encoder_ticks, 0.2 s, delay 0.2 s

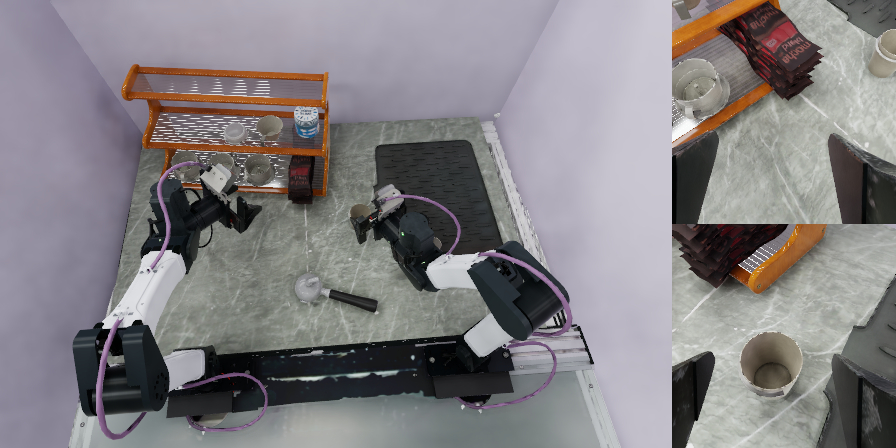R joints 30 93 27 56 0 -3, 363 -94 114, 85 49 -17, 50 -86 4, 87. L joints 0 75 44 8 42 18, 371 199 194, 69 -67 -28, -71 -71 -2, 81. Camera -100 17 957, 45 -3 -89, -7 -100 0
2391,3106,2350,2688,2050,2016,87,2045,2906,2550,2140,2527,2252,81

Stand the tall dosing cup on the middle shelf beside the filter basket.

2389,2856,2396,2346,2067,2029,87,1818,2956,2512,2257,2367,2172,80
